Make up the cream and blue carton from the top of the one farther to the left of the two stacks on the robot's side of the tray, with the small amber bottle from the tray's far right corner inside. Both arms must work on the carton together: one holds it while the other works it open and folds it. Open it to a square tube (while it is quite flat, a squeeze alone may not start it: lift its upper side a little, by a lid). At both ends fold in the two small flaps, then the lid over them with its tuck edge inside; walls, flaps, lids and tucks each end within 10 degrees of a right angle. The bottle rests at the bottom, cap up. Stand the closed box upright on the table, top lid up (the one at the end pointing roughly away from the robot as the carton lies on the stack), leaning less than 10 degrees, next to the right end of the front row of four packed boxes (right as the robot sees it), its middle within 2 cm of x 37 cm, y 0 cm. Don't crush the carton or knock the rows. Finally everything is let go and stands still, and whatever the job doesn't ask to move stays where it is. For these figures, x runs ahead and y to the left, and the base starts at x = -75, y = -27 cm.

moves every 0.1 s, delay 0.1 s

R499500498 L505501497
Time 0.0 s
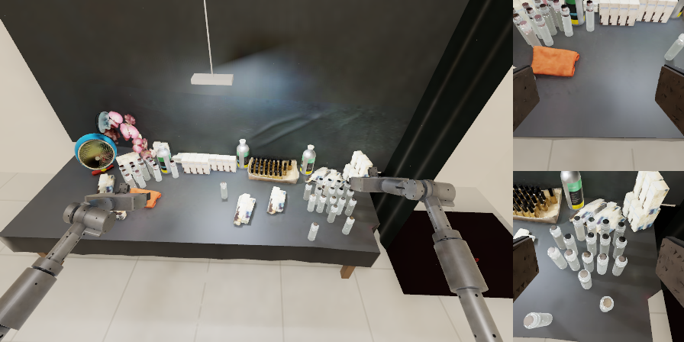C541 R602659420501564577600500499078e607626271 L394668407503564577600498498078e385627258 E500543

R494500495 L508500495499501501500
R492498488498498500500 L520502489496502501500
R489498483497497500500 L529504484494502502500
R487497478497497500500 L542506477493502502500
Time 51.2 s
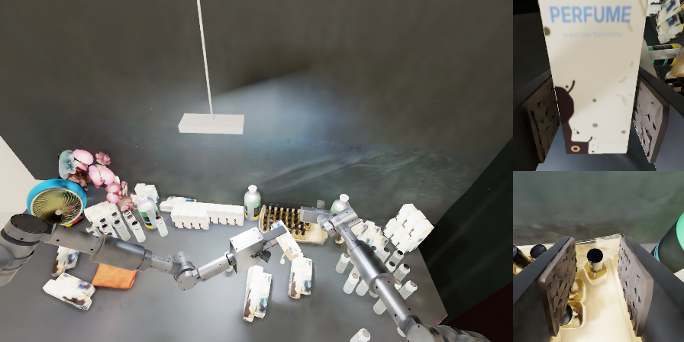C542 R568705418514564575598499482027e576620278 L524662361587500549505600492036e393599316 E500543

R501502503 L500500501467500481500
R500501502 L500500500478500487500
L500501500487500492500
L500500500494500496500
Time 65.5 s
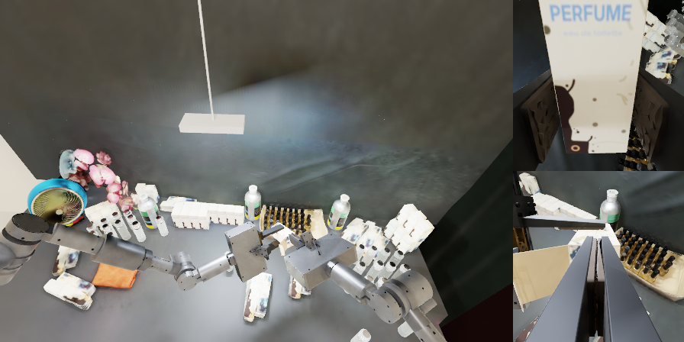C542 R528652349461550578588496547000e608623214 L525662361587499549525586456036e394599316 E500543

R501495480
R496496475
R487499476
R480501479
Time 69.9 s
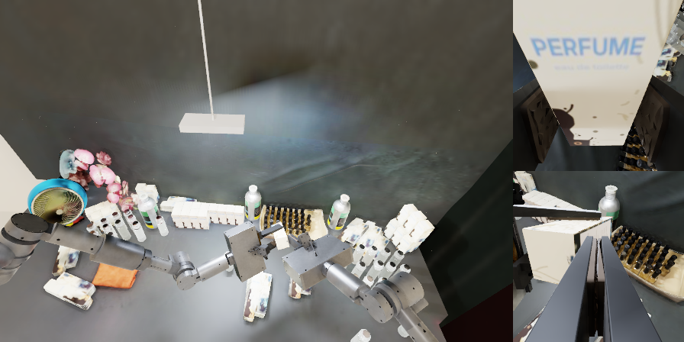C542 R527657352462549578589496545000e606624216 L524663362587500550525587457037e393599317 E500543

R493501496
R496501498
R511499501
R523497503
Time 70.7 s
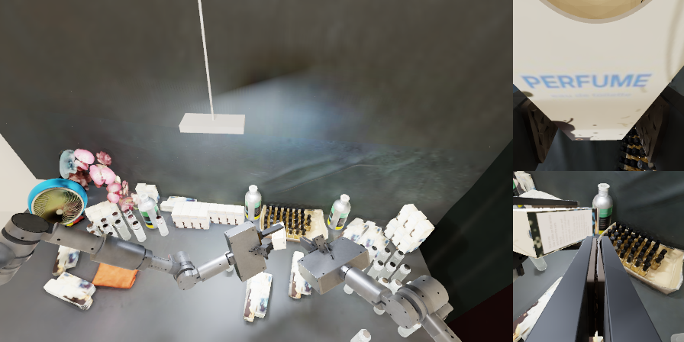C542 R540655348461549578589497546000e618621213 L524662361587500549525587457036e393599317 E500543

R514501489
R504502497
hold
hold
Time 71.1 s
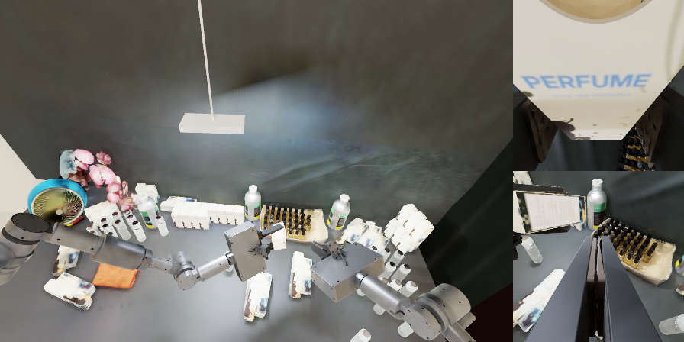C542 R543655345462549578589496546000e624618210 L524662361587500549525587457036e393599316 E500543

L495501503498498499500
L489501506496496498500
L476503511491493496500
L466505516488490495500
L457508520485486494500
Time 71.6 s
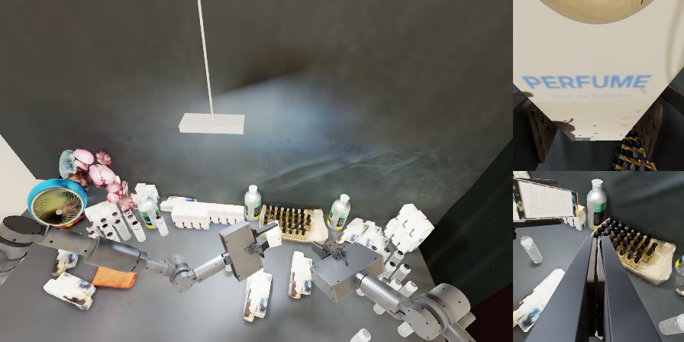C542 R543655345462549578589496546000e624618210 L516663365582501557534580450036e387600314 E500543

L452509522483485492500
L450512523483485492500
L451513524483484493500
L453516524483484492500
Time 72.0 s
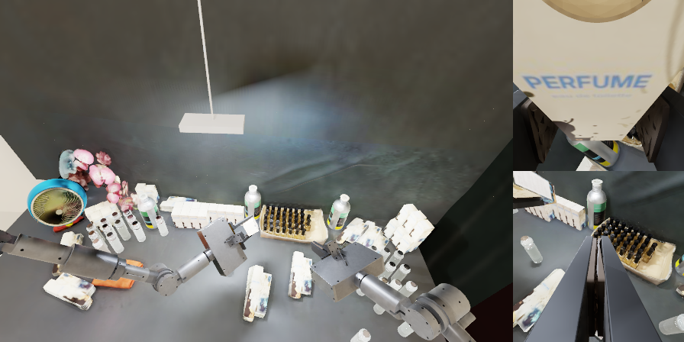C542 R543655345462549578589496546000e624618210 L499666374570508571552564443036e377601310 E500543

L453518524483485492500
L455521524483485492500
L457523525483484492500
L461527525483485493500
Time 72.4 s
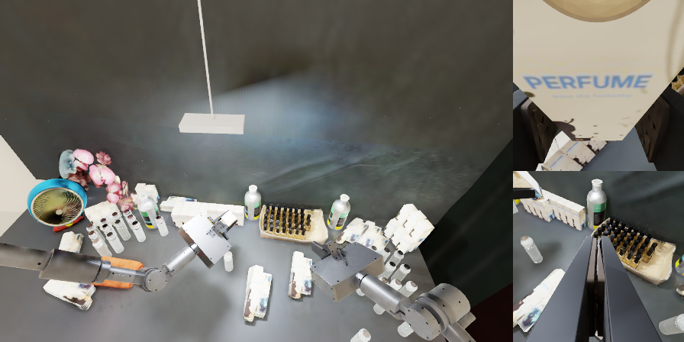C542 R543655345462549578589496546000e624618210 L480673385554520582571542443036e369602305 E500543

L464529524483486492500
L471530522485487493500e502509491
L477530520487488494500e507510492
L484529516488489494500
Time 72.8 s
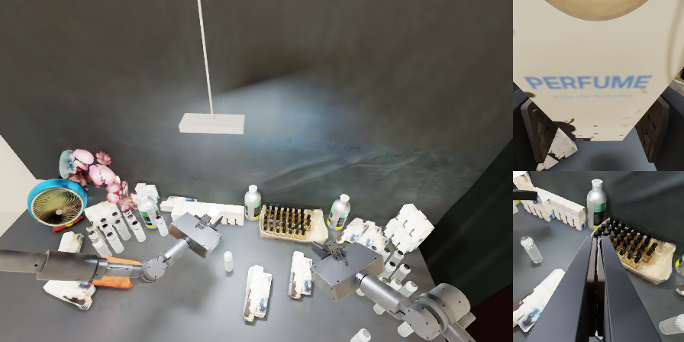C542 R543655345462549578589496546000e624618210 L464687396538537585586519453036e369605302 E500543

L488526514489490495500
L493524512491492496500
L495522510492493496500
L497518508494494497500
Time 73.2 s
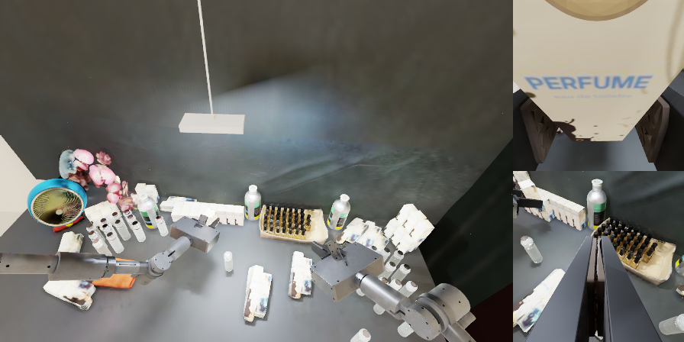C542 R543655345462549578589496546000e624618210 L460697401530546584592508462036e373607301 E500543

L498515507495495497500
L500512505495497498500
L500510504496497498500
L500507503498498499500
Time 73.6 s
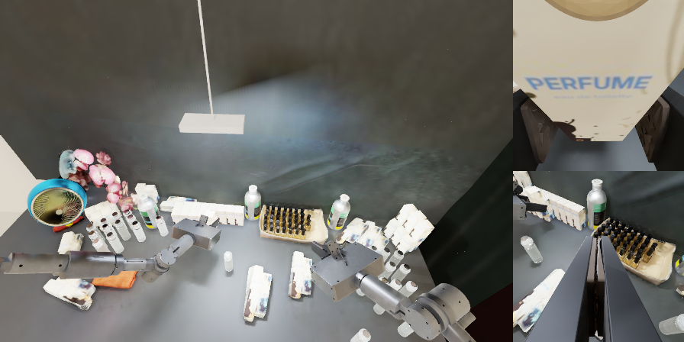C542 R543655345462549578589496546000e624618210 L459703404526551582595502468035e378609302 E500543

L501505502499499499500
L500503501
hold
hold
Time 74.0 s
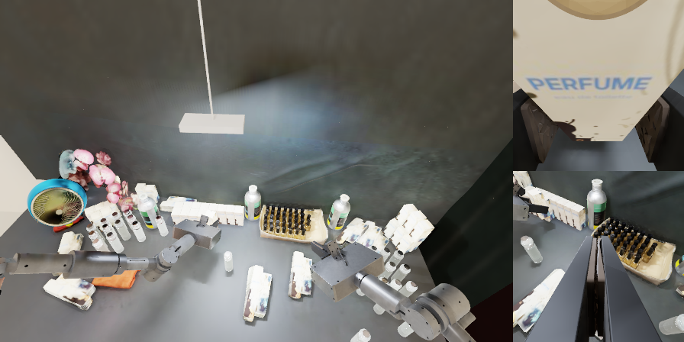C542 R543655345462549578589496546000e624618210 L459705404526552581595501470036e380609302 E500543

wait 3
L501504504499499500500
L502508509
L504513512
L504517513
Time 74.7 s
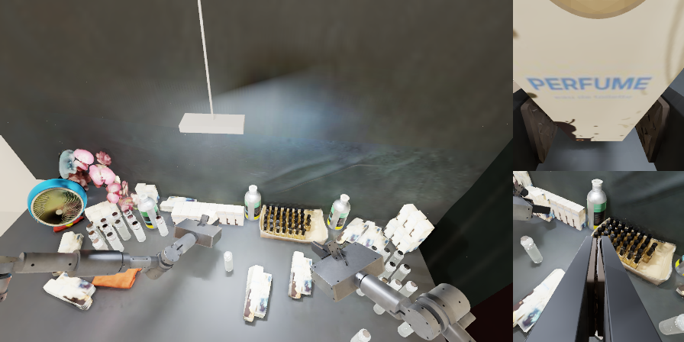C542 R543655345462549578589496546000e624618210 L459708408525553581596500471036e385610303 E500543

L504519511
L504520509500500501500
L503518505
L504515502
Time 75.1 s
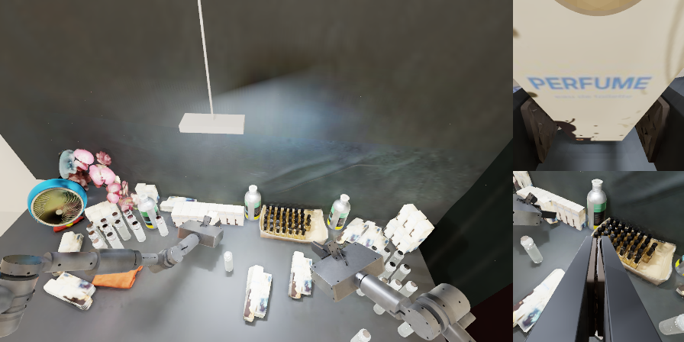C542 R543655345462549578589496546000e624618210 L460716411524553581596500472036e395611303 E500543

L502510500
L502507499
L501506500
L501506500
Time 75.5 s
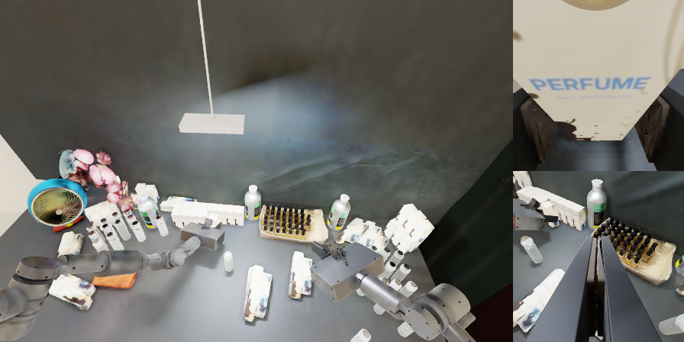C542 R543655345462549578589496546000e624618210 L460720411524553581596500471036e402612302 E500543

L501506500
L501506499
L501504499
hold
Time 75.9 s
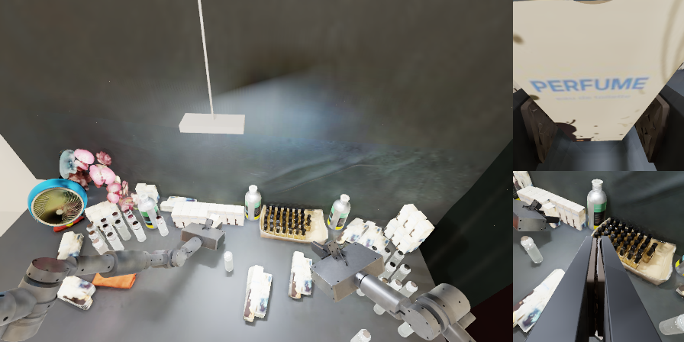C542 R543655345462549578589496546000e624618210 L461720412524552582596500471036e406612302 E500543

hold
hold
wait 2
L500501500499500500514
L500501500499500500507
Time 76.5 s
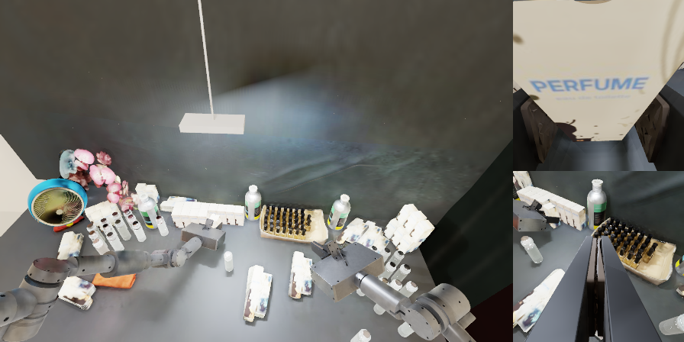C542 R543655345462549578589496546000e624618210 L461721412525553581596500471040e406612302 E500543

hold
hold
hold
hold
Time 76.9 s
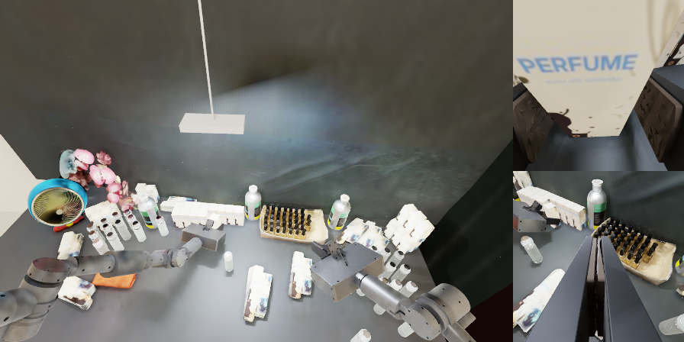C542 R543655345462549578589496546000e624618210 L461721412525553581596500470044e405612302 E500543

hold
L498497495
L497494490
L494492488
L493490487
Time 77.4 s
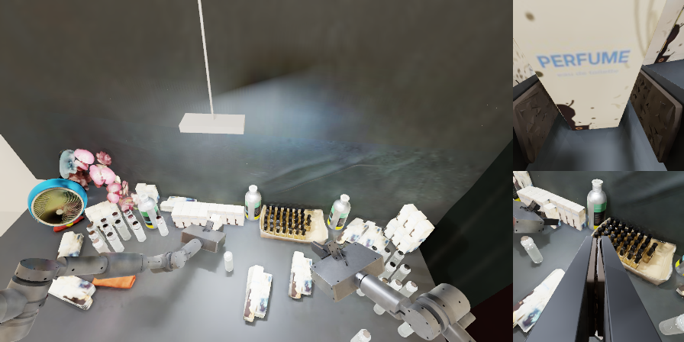C542 R543655345462549578589496546000e624618210 L461719408525553581595501470044e397612301 E500543

L492483482
L490477479
L490473480
L491470482
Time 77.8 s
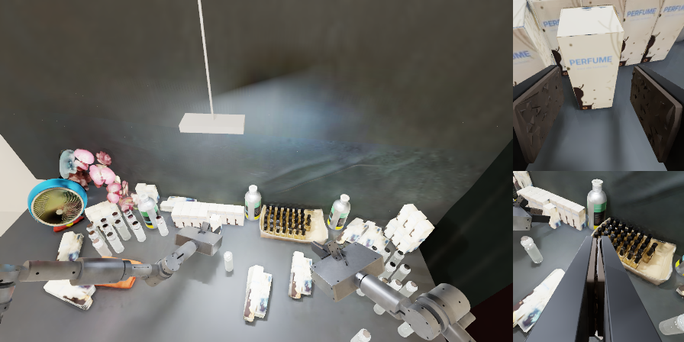C542 R543655345462549578589496546000e624618210 L459709400525553581595501470044e381612299 E500543

L493468485e467497487
L493468486e471497487
L495475490
L496481494
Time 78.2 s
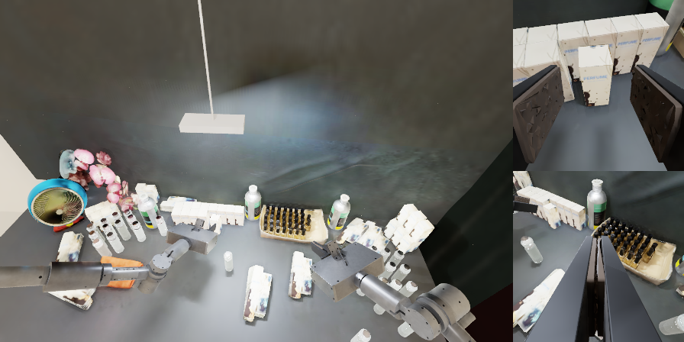C542 R543655345462549578589496546000e624618210 L457696394525554581595500470044e370610295 E500543

L498491497
L499498499
hold
hold
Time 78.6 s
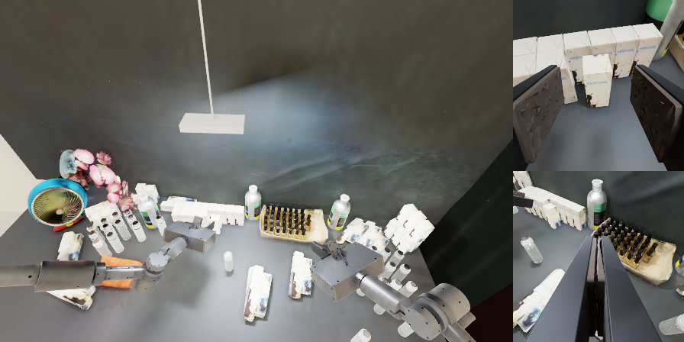C542 R543655345462549578589496546000e624618210 L456694394525553581596500470044e368610295 E500543

hold
L500510502
L501520503500499500500
L502530506
L506536507500499499500
L507536511
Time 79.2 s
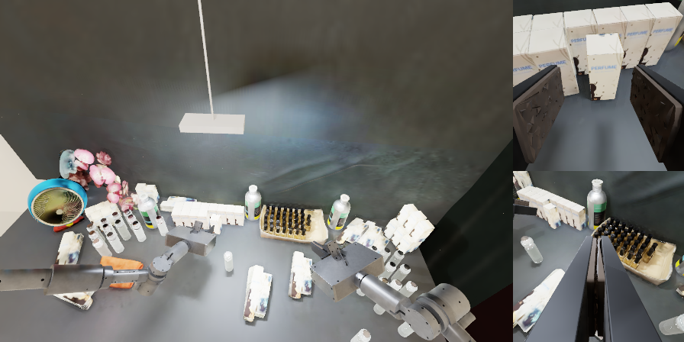C542 R543655345462549578589496546000e624618210 L455704396523554581596500473044e373612295 E500543

L509535514500499500500
L508527516
L509521515
L506513513501500500504
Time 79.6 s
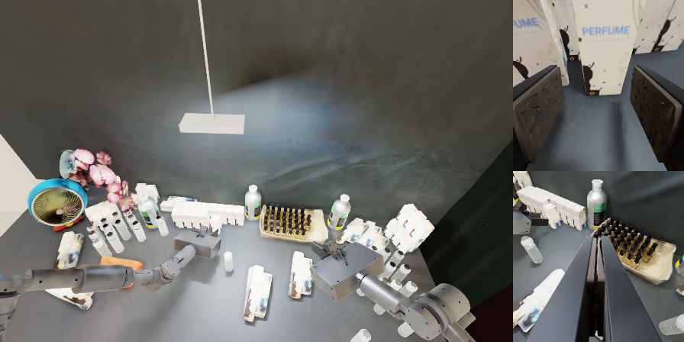C542 R543655345462549578589496546000e624618210 L457718402522554581597499475044e389615297 E500543

L506508510
L505505506
L503502504
L501501501500500500485
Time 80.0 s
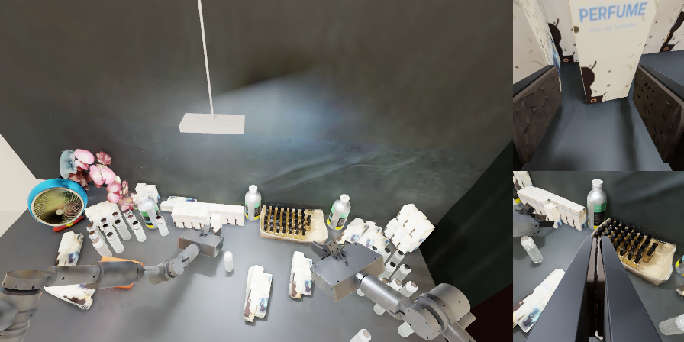C542 R543655345462549578589496546000e624618210 L459721405522553582597500474047e397615298 E500543

L501500500500500500485
L500500500500499500495
hold
hold
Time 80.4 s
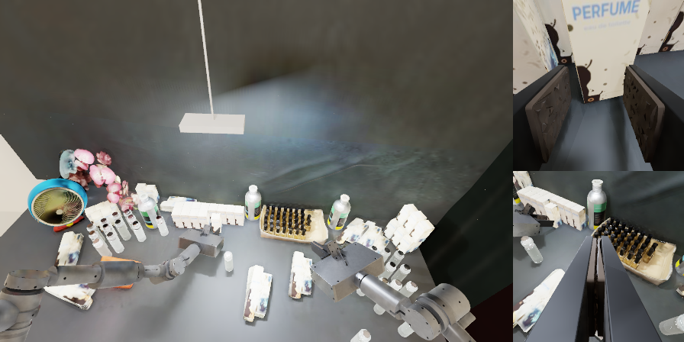C542 R543655345462549578589496546000e624618210 L460721405522553582597500474034e398615298 E500543

hold
hold
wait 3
L500500498500500500518
L501500496500500500518
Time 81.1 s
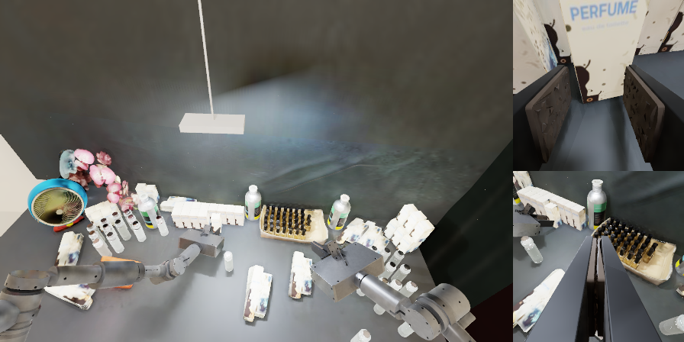C542 R543655345462549578589496546000e624618210 L460720405522553582597500474046e398615298 E500543

L501500498500500500505
hold
L501501502
L502501503
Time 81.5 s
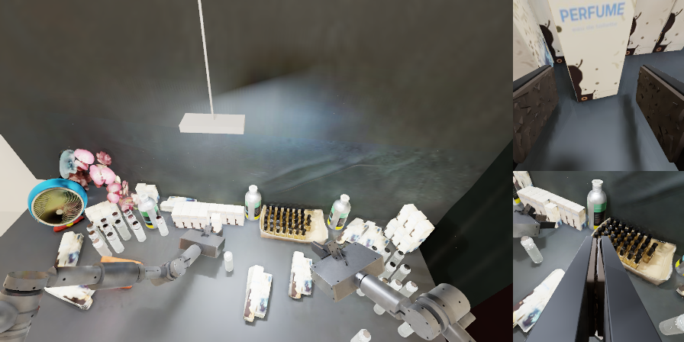C542 R543655345462549578589496546000e624618210 L460720404522553582597500474051e397615298 E500543

L503500505
L503500506
L502500506
L502500506
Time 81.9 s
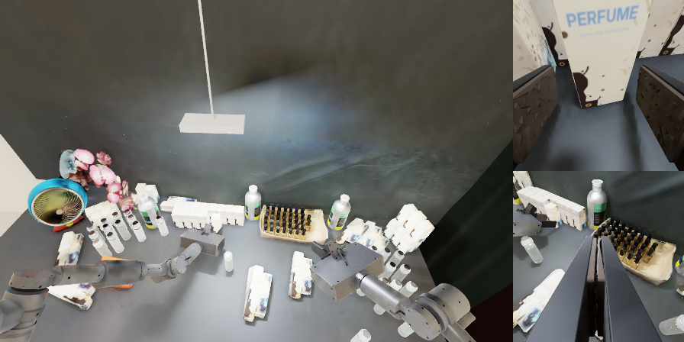C542 R543655345462549578589496546000e624618210 L460721407521553582597500475051e400615298 E500543

L502500503500500500481
L501500500500500500481
L500501500500500500493
hold
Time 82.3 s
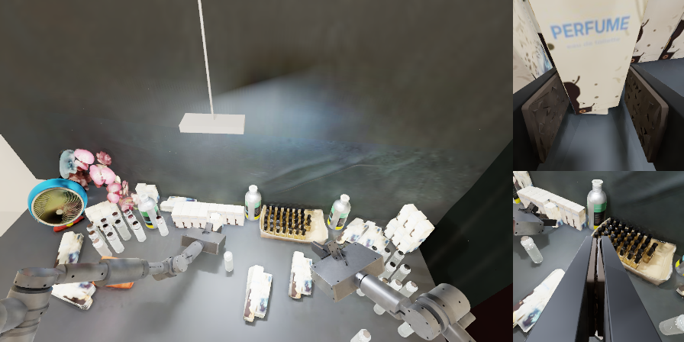C542 R543655345462549578589496546000e624618210 L461720407521553582597500475036e401614299 E500543

hold
hold
hold
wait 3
L500500500500500500514
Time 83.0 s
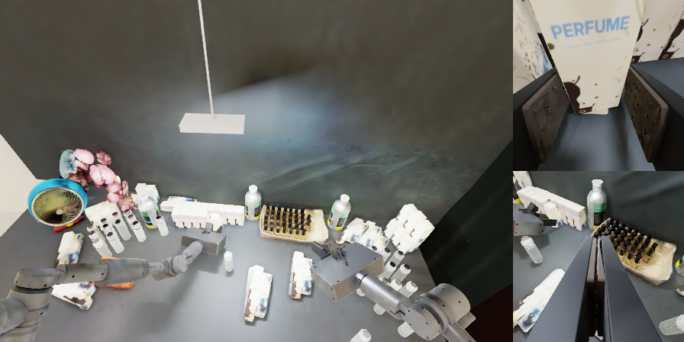C542 R543655345462549578589496546000e624618210 L461720407521553582597500475035e401614299 E500543

L500500500500500500514
L500500500500500500505
hold
hold
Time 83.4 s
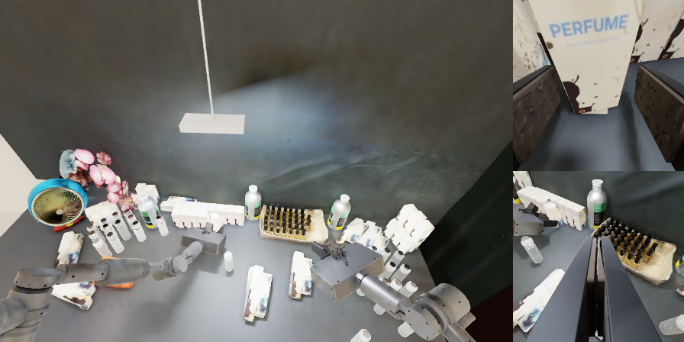C542 R543655345462549578589496546000e624618210 L461720407521553582597500475049e401614299 E500543

hold
L500500500496499501500
L500499500492498502500
L500498500490497500500
L500498500490497500500
L500499501494495500500
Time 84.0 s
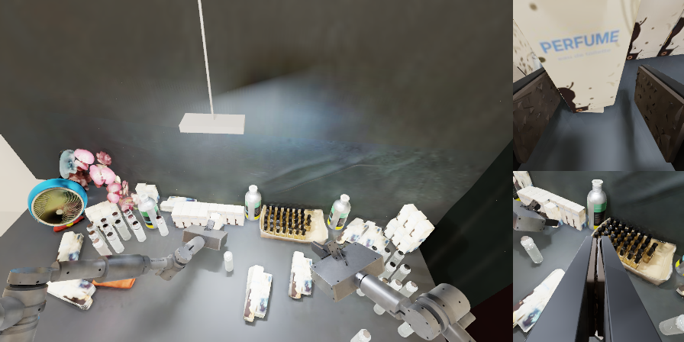C542 R543655345462549578589496546000e624618210 L461720407518562576597501476049e399614299 E500543

L500499501497493499500
L501499500498491500500
L501500501498490500500
L502500500499491500500
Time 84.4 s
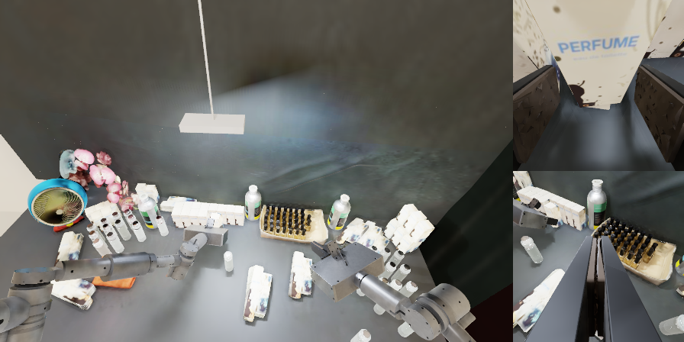C542 R543655345462549578589496546000e624618210 L461720407508567574599500489049e402614299 E500543

L501499501499492500500
L501500500499496500491
L502500500500499500491
hold
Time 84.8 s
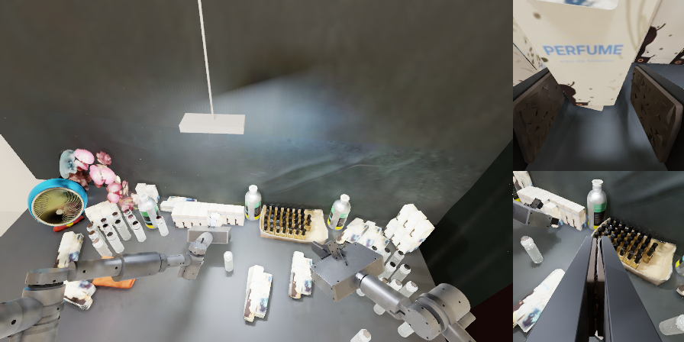C542 R543655345462549578589496546000e624618210 L461720407503568574600500496042e407614299 E500543

hold
hold
hold
L500500500500500500492
